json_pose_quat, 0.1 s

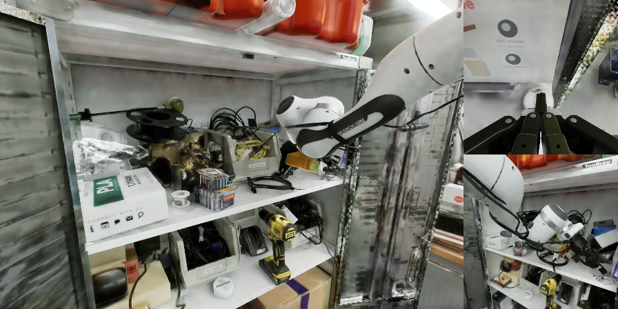R 706 -258 46, 5 -74 -67, -100 -7 0, 0. Camera 162 448 275, 86 -45 -22, -46 -89 1
{"arm": {"position": [0.706, -0.258, 0.046], "rotation": [0.278, 0.668, -0.623, 0.296], "gripper": 0.000}}

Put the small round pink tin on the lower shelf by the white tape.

{"arm": {"position": [0.705, -0.260, 0.042], "rotation": [0.279, 0.669, -0.623, 0.295]}}
